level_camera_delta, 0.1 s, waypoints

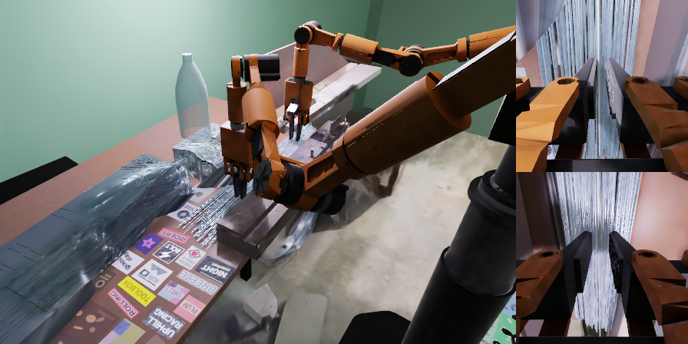R 128 526 1012, -1 100 1, -87 -1 49, 16. L -45 528 695, 0 100 1, 87 0 -49, 8. Camera 550, 0 56 83, 100 0 0

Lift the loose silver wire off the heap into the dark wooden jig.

R500500500500500500502 L500501501500499500492
